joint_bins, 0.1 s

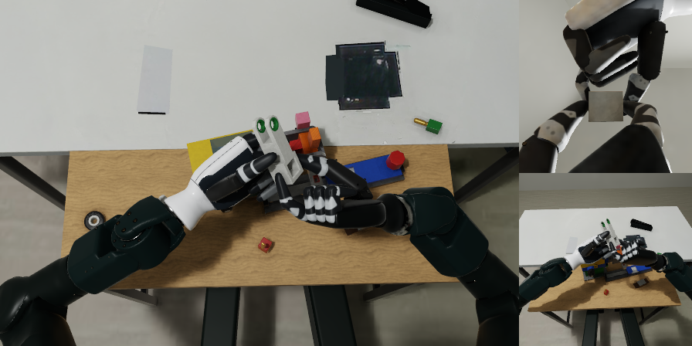R joints -42 -31 29 -11 -118 5 -50, 398 8 329, 61 76 25, -77 47 44, 31, tips 8 70 188, 24 121 186, 7 87 132, -14 98 127, -34 112 121. L joints -47 35 -37 -27 -97 15 32, 415 17 355, 14 -70 70, 73 -41 -55, 31, tips 10 100 184, 1 138 196, 15 94 146, 37 102 140, 57 114 131. Camera 180 39 1017, 29 0 -96, 1 -100 0

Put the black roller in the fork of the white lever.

128 127 127 128 129 128 128 0 128 128 128 128 128 128 128 128 128 128 128 128 128 128 128 129 129 128 128 128 128 127 98 128 128 128 128 128 128 128 128 128 128 128 128 128 128 128
